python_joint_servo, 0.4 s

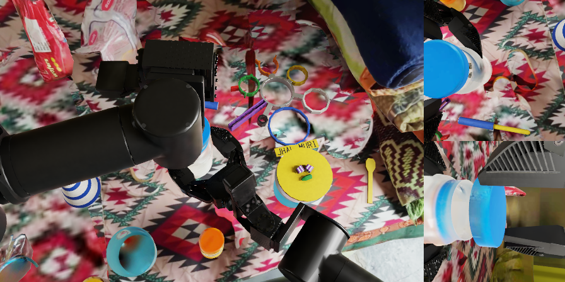R joints 7 -23 37 -107 -13 2 -16, 446 -7 119, 89 41 -17, 42 -91 0, 74. L joints -80 15 -90 -101 166 -68 87, 430 -16 190, -1 -1 -100, 95 -31 -1, 77. Camera 158 6 865, 34 -8 -94, -23 -97 0
right.servo_j([0.119, -0.397, 0.654, -1.870, -0.224, 0.041, -0.282])
right.gripper.move(0.074)
left.servo_j([-1.393, 0.260, -1.572, -1.757, 2.904, -1.195, 1.526])
left.gripper.move(0.077)

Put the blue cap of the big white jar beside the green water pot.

right.gripper.move(0.033)
left.servo_j([-1.407, 0.265, -1.581, -1.763, 2.919, -1.201, 1.518])
left.gripper.move(0.036)
